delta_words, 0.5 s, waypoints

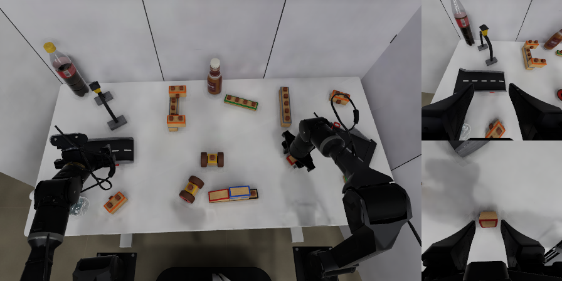R 277 828 327, 1 100 1, 47 0 -88, 51. L -324 671 290, -8 69 72, 99 1 10, 68. Camera 852, 0 90 43, 100 0 0

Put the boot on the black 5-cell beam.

R right 1 down 8 near 1 tipaway 0 open 1 L right 0 tipaway 0 open 1
